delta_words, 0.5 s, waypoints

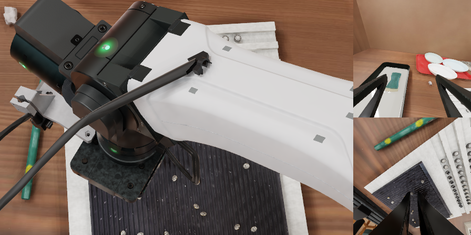R 2 675 185, -1 100 0, 47 1 88, 15. L -254 552 242, -3 9 100, 99 -11 4, 95. Camera 730, 7 94 33, 100 -7 0

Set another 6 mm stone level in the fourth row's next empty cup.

R right 7 up 3 near 9 ccw 1 tipright 1 close 1 L right 0 tipaway 0
